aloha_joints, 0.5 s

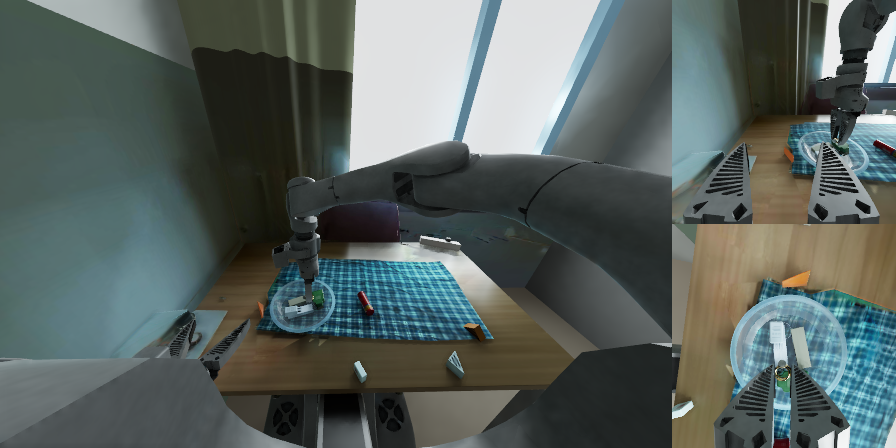R joints 11 5 -110 -70 41 -57 56, 231 104 71, 1 1 -100, 98 19 1, 26. L joints 165 -6 -14 -148 -11 -8 -13, 58 291 165, 97 0 -24, 0 -100 0, 118. Base. Camera -243 25 586, 89 -3 -45, -3 -100 1
[2.886, -0.105, -0.238, -2.591, -0.184, -0.148, -0.219, 0.99, 0.183, 0.093, -1.915, -1.213, 0.711, -0.991, 0.985, 0.21, 0.000, 0.000, 0.000]

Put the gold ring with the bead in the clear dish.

[2.886, -0.105, -0.238, -2.591, -0.184, -0.148, -0.219, 0.99, 0.112, 0.138, -1.932, -1.140, 0.692, -0.965, 0.960, 0.18, 0.000, 0.000, 0.000]
